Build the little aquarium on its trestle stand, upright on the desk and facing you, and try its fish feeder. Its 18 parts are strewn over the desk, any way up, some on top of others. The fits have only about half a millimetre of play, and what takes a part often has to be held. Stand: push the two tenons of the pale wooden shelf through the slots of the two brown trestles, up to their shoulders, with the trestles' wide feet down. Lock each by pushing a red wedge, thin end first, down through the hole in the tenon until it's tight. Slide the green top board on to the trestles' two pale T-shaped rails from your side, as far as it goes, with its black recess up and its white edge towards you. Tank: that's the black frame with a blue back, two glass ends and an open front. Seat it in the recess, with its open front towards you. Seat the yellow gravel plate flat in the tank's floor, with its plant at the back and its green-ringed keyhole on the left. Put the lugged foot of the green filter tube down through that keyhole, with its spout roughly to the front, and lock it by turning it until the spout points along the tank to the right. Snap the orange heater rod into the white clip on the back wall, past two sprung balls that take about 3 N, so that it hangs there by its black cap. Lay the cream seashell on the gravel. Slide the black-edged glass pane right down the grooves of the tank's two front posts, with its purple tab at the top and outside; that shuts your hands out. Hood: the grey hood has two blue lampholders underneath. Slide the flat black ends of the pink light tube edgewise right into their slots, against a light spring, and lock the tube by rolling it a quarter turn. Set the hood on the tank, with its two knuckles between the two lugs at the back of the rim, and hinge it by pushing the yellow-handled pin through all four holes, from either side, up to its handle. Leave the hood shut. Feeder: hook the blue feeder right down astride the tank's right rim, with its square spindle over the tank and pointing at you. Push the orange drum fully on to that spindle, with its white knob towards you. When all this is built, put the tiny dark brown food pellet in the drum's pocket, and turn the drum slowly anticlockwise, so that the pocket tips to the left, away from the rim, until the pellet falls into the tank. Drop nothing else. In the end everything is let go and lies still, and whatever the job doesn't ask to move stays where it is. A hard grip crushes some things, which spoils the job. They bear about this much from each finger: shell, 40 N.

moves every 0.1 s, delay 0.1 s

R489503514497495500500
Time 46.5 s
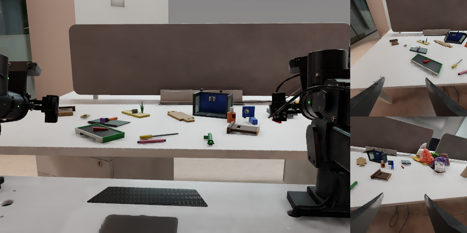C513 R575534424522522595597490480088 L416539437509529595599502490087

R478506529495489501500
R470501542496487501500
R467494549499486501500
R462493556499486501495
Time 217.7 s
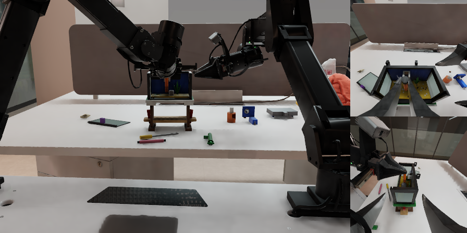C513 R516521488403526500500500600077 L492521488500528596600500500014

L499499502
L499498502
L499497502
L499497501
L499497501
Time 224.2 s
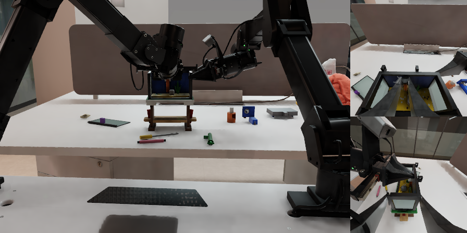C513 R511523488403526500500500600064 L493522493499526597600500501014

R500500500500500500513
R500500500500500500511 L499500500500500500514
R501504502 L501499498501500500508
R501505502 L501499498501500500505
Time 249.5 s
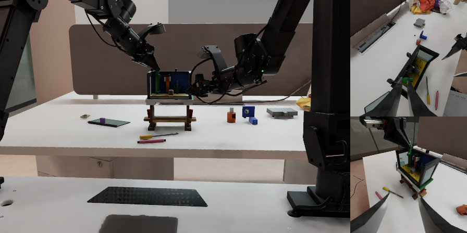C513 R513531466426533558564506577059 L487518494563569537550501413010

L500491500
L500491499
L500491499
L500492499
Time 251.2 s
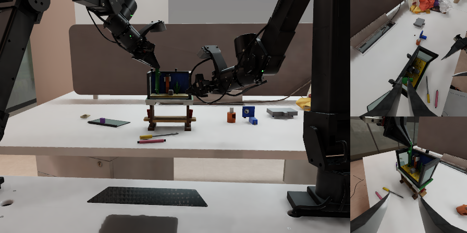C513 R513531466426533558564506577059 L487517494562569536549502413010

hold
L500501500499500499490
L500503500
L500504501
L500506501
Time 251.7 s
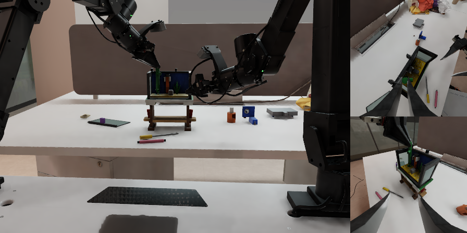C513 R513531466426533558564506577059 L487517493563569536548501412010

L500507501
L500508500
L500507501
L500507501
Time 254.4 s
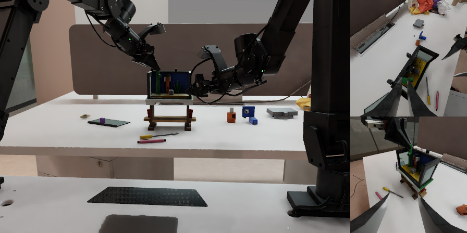C513 R513531466426533558564506577059 L487518494564568536548501412010

L500492501
L501490500
L501490499
L501491499
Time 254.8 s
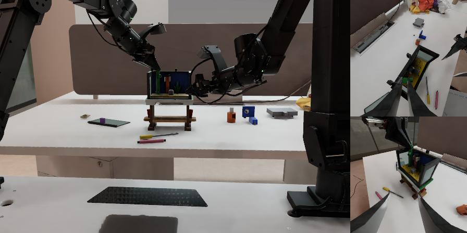C513 R513531466426533558564506577059 L487519494563569535548500412010

L501491499
L501491499
L501491499
L501491499
L501490499
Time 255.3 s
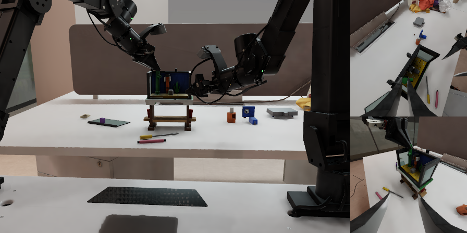C513 R513531466426533558564506577059 L487519494563570535548500412010

L501491499
L501492500
L502493499
L502494499
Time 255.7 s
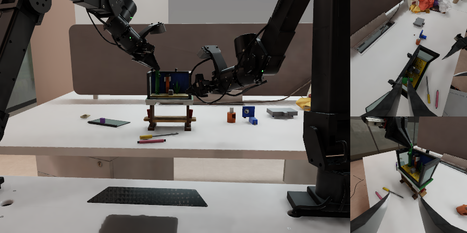C513 R513531466426533558564506577059 L486518494563569535548501412010

L503496498
L502497498
L502498499
hold
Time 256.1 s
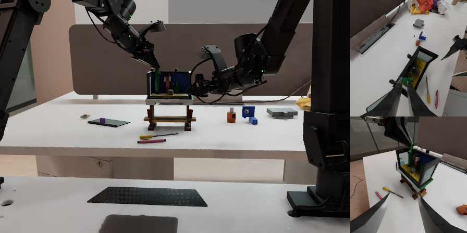C513 R513531466426533558564506577059 L487517494564568535548501412010

hold
hold
L500502500
L500504500
L500505499
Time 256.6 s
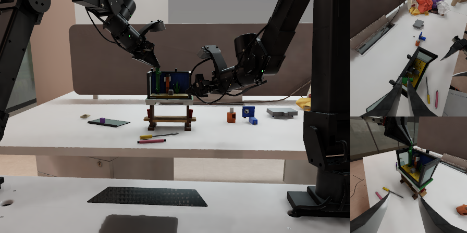C513 R513531466426533558564506577059 L487517494564568535548501412010

L500506499
L500505500
L500505500
L500506499
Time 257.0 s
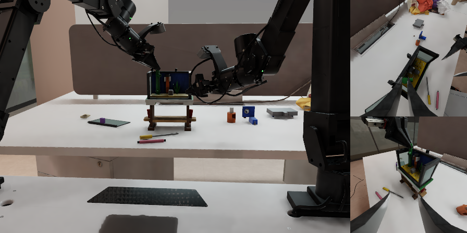C513 R513531466426533558564506577059 L487518494564568535548501412010

L499508499
L499508500
L499508500
L499508500
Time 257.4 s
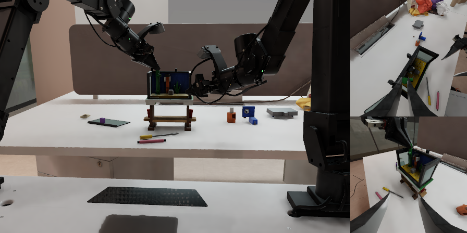C513 R513531466426533558564506577059 L487518494565567536547501412010

L499507500
L499508500
L499508500
L499507500
L499507500
L499507500
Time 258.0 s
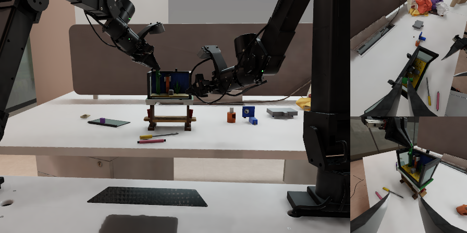C513 R513531466426533558564506577059 L487518494565567536547501412010

L499506500
L499506500
L499506500
L499505500
L499505500
L499505500
L499505500
L499505500
L499505500
L499505500
L498503499
L497501498
L497501499
L496502500
L497503501
L498503502
L499503501
L499503501
L499504500
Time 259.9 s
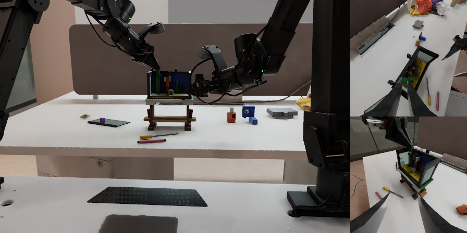C513 R513531466426533558564506577059 L487518494565567536547501412010

L499504498
L498504498
L497505498
L497505499
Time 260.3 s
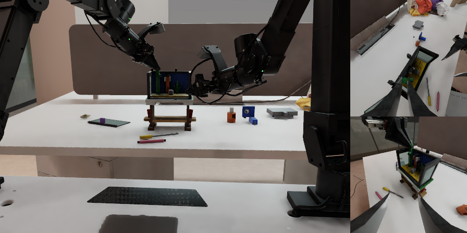C513 R513531466426533558564506577059 L487518494566566536547501412010

L497505500
L498505501
L498506501
L498506500
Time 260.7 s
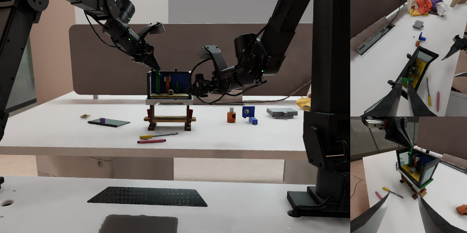C513 R513531466426533558564506577059 L487518494566566536547501412010

L498506499
L498506499
L498506500
L498506500
L498506500
L498506499
L498506500
L498506500
L498506499
L498506499
L498506500
L498506499
L498506499
L498506500
L498503499
L497500498
L497500498
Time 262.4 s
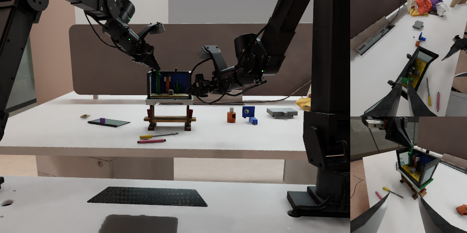C513 R513531466426533558564506577059 L487518494566566536547501412010

L497500497
L496500497
L496500497
L496501496
L495501496
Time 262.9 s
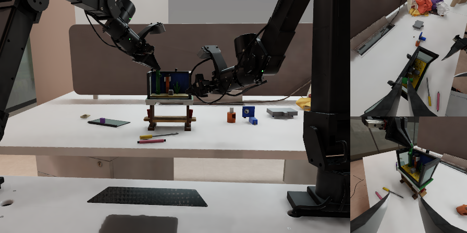C513 R513531466426533558564506577059 L487518494565566536547501412010

L495501496
L496501496
L496501496
L496501496
L496501496
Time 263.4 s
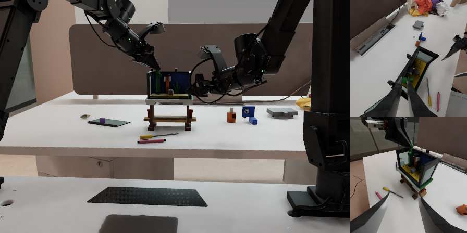C513 R513531466426533558564506577059 L487519494565567536547501412010

L497499498
L500495500
L500495500
L501495500
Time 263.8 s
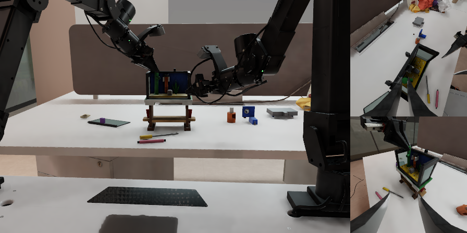C513 R513531466426533558564506577059 L486520493564569535548501412010

L501495500
L501495500
L501496501
L501496501
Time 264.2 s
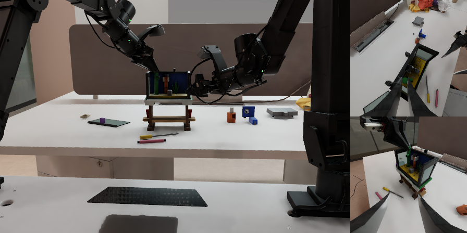C513 R513531466426533558564506577059 L486520493564569535548500412010

L501496501
L501496501
L501497501
L501497500
L501498500
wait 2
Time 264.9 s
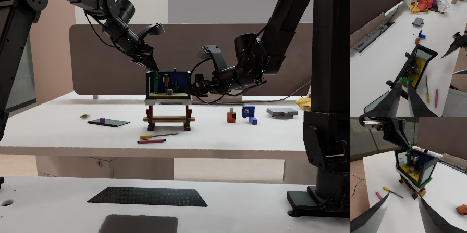C513 R513531466426533558564506577059 L486519493564568535548500412010

hold
hold
hold
hold
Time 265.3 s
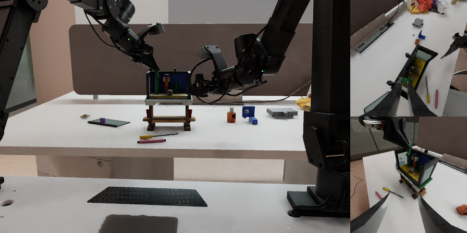C513 R513531466426533558564506577059 L486519493564568535547501412010

hold
L500501501500498499490
L500501501500496499490
L499502502500494500490
L498502503500494501490
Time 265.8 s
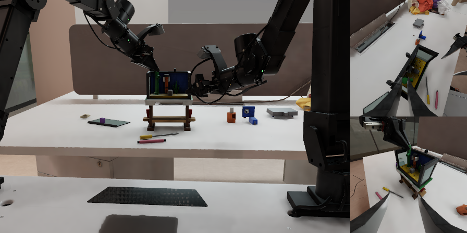C513 R513531466426533558564506577059 L486519493564567537550500413010

L499503503500499501490
L499503502501503501490
L500504501500502500490
L500506501500499501490
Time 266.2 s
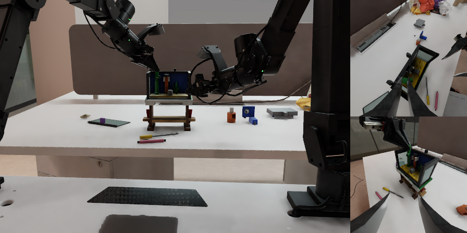C513 R513531466426533558564506577059 L486519493564567537550500413010

L500506501
L499504502
L498503502
L498503502
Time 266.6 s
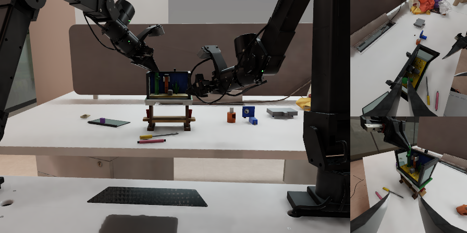C513 R513531466426533558564506577059 L486520493564567537550500413010

L498503502
L499502502
L499502502
L499502501
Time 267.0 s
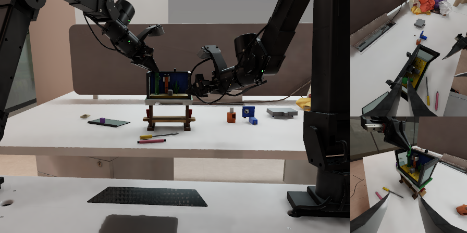C513 R513531466426533558564506577059 L486520493564567537551500414010

L499502501
L499502501
L499502501
L499502501
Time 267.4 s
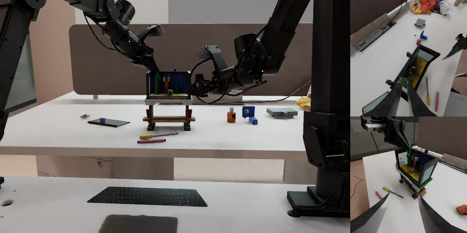C513 R513531466426533558564506577059 L486520493563567538551501414010

L499502501
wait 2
L499501500500493500490
L499501500500485500490
L498501501500480500490
L498501502499479500490
L499501501499479499490
